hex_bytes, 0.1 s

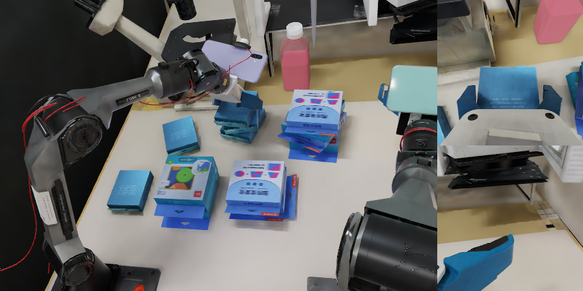R 288 595 588, 39 29 87, 92 -1 -40, 128. L -92 682 744, 22 79 57, 94 0 -35, 94. Camera 761, -16 74 66, 98 21 0

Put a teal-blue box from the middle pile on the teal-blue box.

8008008008008008000098008008007FE7F6804952
